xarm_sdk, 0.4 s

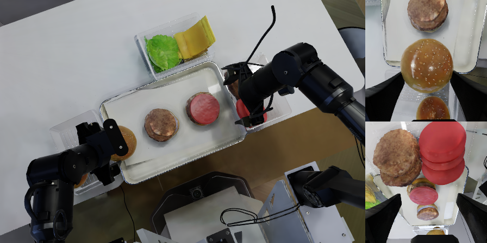R 274 -152 109, 4 31 -95, -100 9 -1, 99. L 270 184 113, 19 -18 -96, -98 -9 -18, 79. Camera 162 27 756, 17 -6 -98, -34 -94 0
right.set_servo_cartesian([273.9, -152.4, 109.5, -179.2, 17.9, -95.2])
right.set_gripper_position(847)
left.set_servo_cartesian([269.9, 184.5, 112.5, -169.6, -11.4, -86.6])
left.set_gripper_position(677)

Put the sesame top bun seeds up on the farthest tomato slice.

right.set_servo_cartesian([267.8, -193.8, 114.4, -180.5, 24.1, -106.5])
right.set_gripper_position(848)
left.set_servo_cartesian([279.2, 109.7, 115.4, -169.6, -19.8, -89.9])
left.set_gripper_position(582)
